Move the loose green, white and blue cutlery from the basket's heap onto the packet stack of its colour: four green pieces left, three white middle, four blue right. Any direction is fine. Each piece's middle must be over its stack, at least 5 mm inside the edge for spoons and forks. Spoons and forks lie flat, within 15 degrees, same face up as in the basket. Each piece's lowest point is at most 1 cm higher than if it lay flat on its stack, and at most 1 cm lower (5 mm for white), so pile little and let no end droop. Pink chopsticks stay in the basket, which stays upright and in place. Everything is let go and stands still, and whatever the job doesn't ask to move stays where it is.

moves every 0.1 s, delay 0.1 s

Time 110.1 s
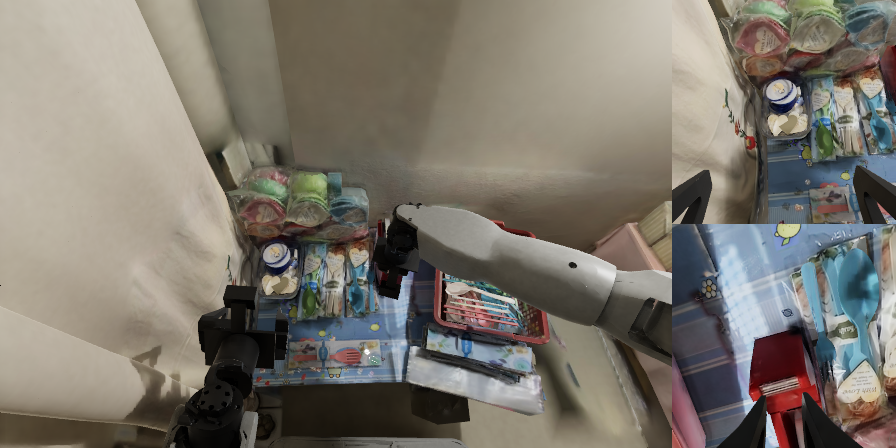C555 R533690343499600501405499532021e617614277 L461643303496558581599512496087e457635153 E500555

R530504501499520500500
R530504502499520500508
R530503502499520500508
R531503502499520500505
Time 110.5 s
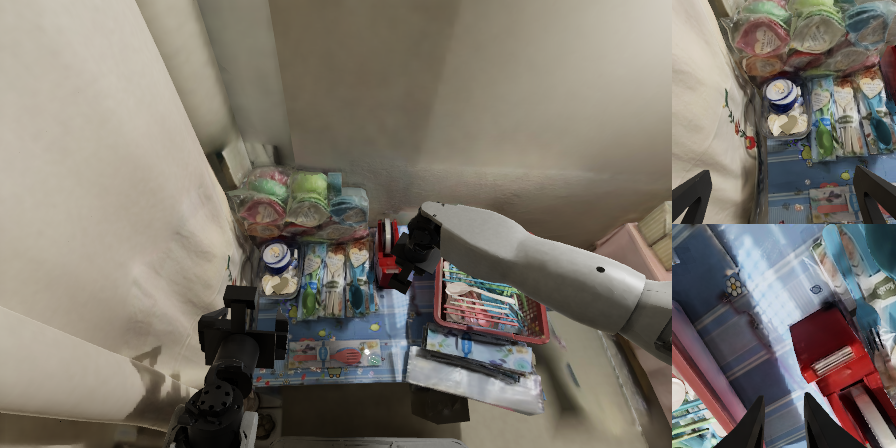C555 R544690344499600501418499557025e623614272 L461643303496558581599512496087e457635153 E500555

R531504502500520500500
R531504502500520499500
R530504502499520500500
R529503502499520500500e510505485
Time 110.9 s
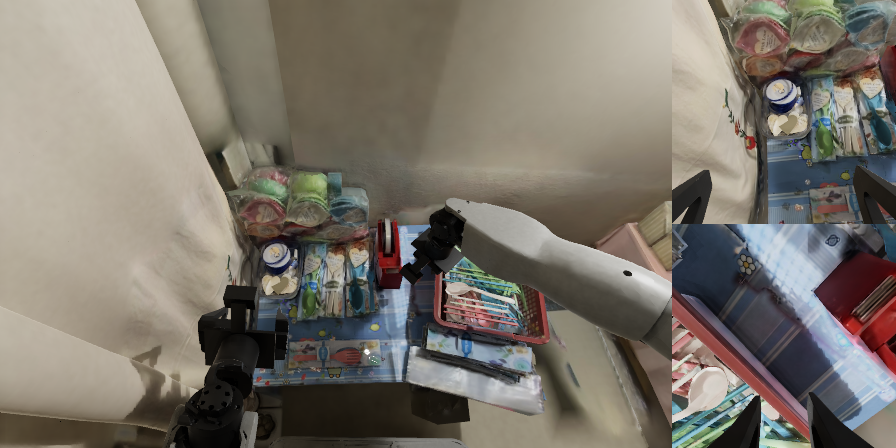C555 R555690346500600501437499577028e628614268 L461643303496558581599512496087e457635153 E500555

R530503503500520500500e510505485
R531506501499520500500
R532507500499519500500
R532506501499520499500
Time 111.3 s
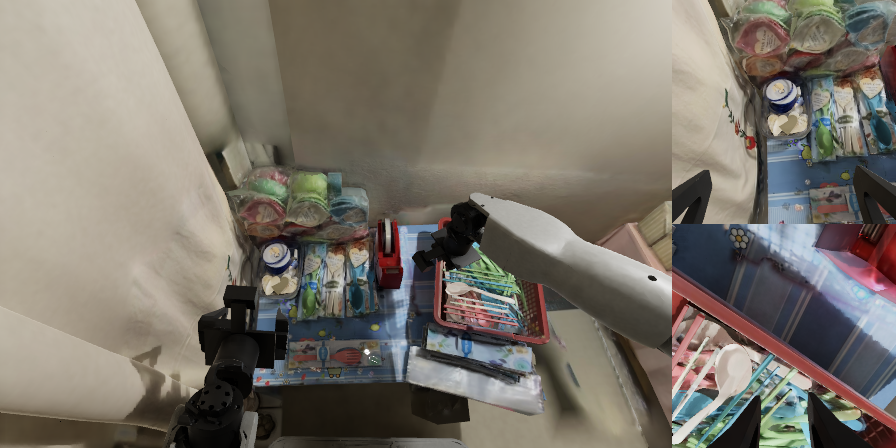C555 R566689347499600501460499592028e632614263 L461643303496558581599512496087e457635153 E500555

R531504504500520500500
R530504504500520500500
R531504503500520500500
R532508502500520499500
